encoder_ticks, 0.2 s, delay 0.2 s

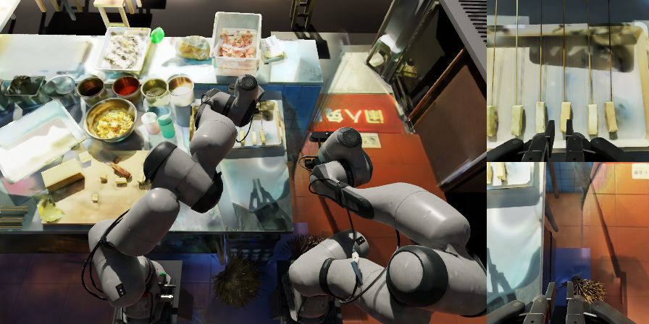R joints 30 -37 -45 -163 -39 143 18, 392 -356 219, 25 0 -97, 0 -100 0, 17. L joints -60 43 36 -89 -19 139 -26, 675 -62 179, 32 2 -95, 5 -100 0, 17. Camera -184 -33 1255, 50 -2 -86, 0 -100 3
2389,1625,1540,193,1603,3673,2256,17,1361,2533,2463,1035,1832,3629,1756,17

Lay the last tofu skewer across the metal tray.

2389,1625,1540,193,1603,3673,2256,17,1365,2539,2461,1044,1831,3626,1756,17
